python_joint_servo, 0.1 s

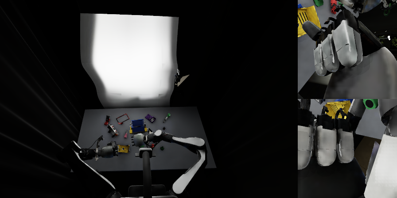R joints -30 -76 64 -99 30 -15, 377 20 78, 1 0 -100, 8 -100 0, 20, tips 32 97 74, 33 51 79, 25 75 10, 40 75 -2, 55 74 -17. L joints 86 -51 69 43 -90 104, 329 234 97, 21 -25 -94, -17 -96 22, 40, tips 34 -106 71, 35 -41 73, 16 -73 11, 30 -72 -4, 44 -72 -18. Camera -43 -9 1192, 62 -3 -79, -2 -100 3
right.servo_j([-0.522, -1.324, 1.123, -1.726, 0.517, -0.269])
right.gripper.move(0.020)
right.move_thumb(0.032, 0.097, 0.074)
right.move_index(0.033, 0.051, 0.079)
right.move_middle(0.025, 0.075, 0.010)
right.move_ring(0.040, 0.075, -0.002)
right.move_little(0.055, 0.074, -0.017)
left.servo_j([1.505, -0.895, 1.198, 0.746, -1.573, 1.810])
left.gripper.move(0.040)
left.move_thumb(0.034, -0.106, 0.071)
left.move_index(0.035, -0.041, 0.073)
left.move_middle(0.016, -0.073, 0.011)
left.move_ring(0.030, -0.072, -0.004)
left.move_little(0.044, -0.072, -0.018)

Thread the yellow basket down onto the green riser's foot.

right.servo_j([-0.522, -1.324, 1.123, -1.726, 0.515, -0.269])
right.gripper.move(0.028)
right.move_thumb(0.032, 0.098, 0.074)
right.move_index(0.033, 0.052, 0.079)
left.gripper.move(0.045)
